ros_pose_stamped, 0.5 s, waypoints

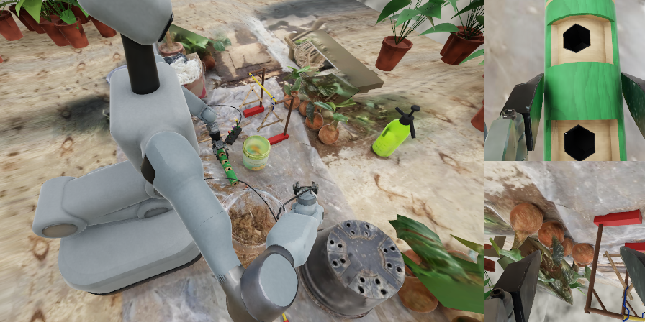R 506 -200 312, 50 62 -60, -86 46 -24, 59. L 243 240 57, 8 -59 -80, -100 -4 -7, 52. Camera 61 -565 1149, 21 56 -80, 94 -35 0
right_pose: {position: {x: 0.5064, y: -0.2002, z: 0.3124}, orientation: {x: -0.505, y: 0.738, z: 0.130, w: 0.427}}
right_gripper: {position: 0.0589}
left_pose: {position: {x: 0.2428, y: 0.2397, z: 0.0568}, orientation: {x: 0.678, y: -0.664, z: 0.249, w: 0.192}}
left_gripper: {position: 0.0518}

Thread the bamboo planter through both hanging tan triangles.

right_pose: {position: {x: 0.5062, y: -0.2001, z: 0.3125}, orientation: {x: -0.505, y: 0.739, z: 0.129, w: 0.427}}
right_gripper: {position: 0.0600}
left_pose: {position: {x: 0.2421, y: 0.2626, z: 0.0286}, orientation: {x: 0.679, y: -0.665, z: 0.246, w: 0.191}}
left_gripper: {position: 0.0783}
